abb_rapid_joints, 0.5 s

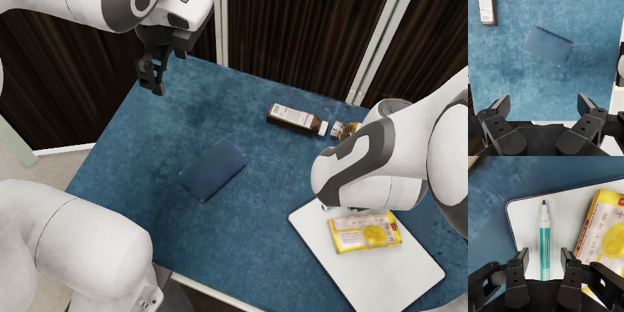R joints 13 8 2 -160 -1 167 19, 362 -153 41, -1 0 -100, -75 -67 1, 42. L joints -1 -42 1 -153 0 113 46, 337 249 330, 4 0 -100, -100 2 -4, 85. Camera -74 -31 874, 46 17 -87, 35 -94 0
T_ROB_R: MoveAbsJ [13.2,7.6,1.8,-159.6,-1.3,166.9,19.2], vmax, fine, tool0;
T_ROB_R: g_MoveTo 42.1;
T_ROB_L: MoveAbsJ [-0.7,-41.6,0.7,-152.6,0.3,113.0,45.8], vmax, fine, tool0;
T_ROB_L: g_MoveTo 84.9;

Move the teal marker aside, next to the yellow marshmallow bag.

T_ROB_R: MoveAbsJ [13.3,10.6,1.4,-159.0,-2.0,169.4,19.7], vmax, fine, tool0;
T_ROB_R: g_MoveTo 42.2;
